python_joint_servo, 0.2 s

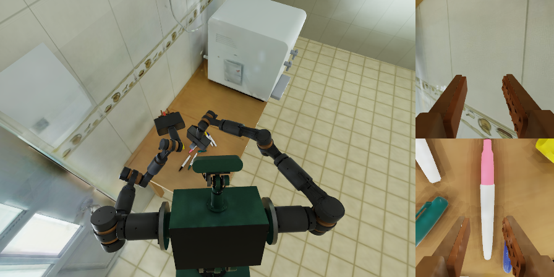R joints 15 116 157 28 -82 59 -83, 499 81 38, 14 16 -98, 65 73 21, 23. L joints 0 88 124 99 22 -96 -39, 603 243 249, 92 32 -23, -33 94 -1, 25. Camera -119 46 1204, 49 -3 -87, -5 -100 1
right.servo_j([0.255, 2.025, 2.733, 0.488, -1.430, 1.029, -1.452])
right.gripper.move(0.023)
left.servo_j([0.003, 1.535, 2.173, 1.729, 0.384, -1.680, -0.688])
left.gripper.move(0.025)

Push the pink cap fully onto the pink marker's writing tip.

right.servo_j([0.254, 2.028, 2.733, 0.482, -1.432, 1.029, -1.451])
right.gripper.move(0.024)
left.servo_j([0.008, 1.530, 2.174, 1.724, 0.382, -1.679, -0.687])
left.gripper.move(0.026)
